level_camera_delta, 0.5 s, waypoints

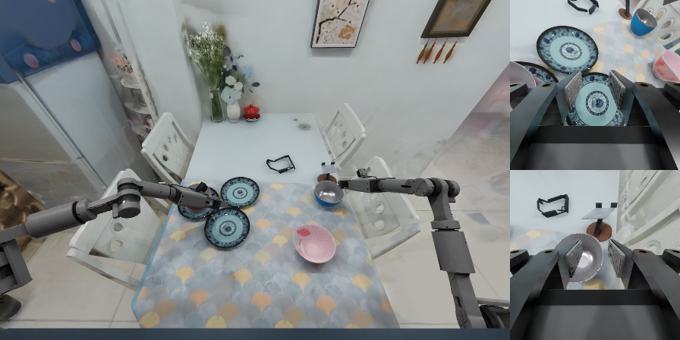R 364 615 560, -15 71 69, 99 6 15, 38. L -134 620 472, 60 70 37, 72 -28 -63, 39. Base. Camera 743, 0 69 72, 100 1 0

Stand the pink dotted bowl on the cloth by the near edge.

R500500500500500500502 L683501430477510493501 B500500500
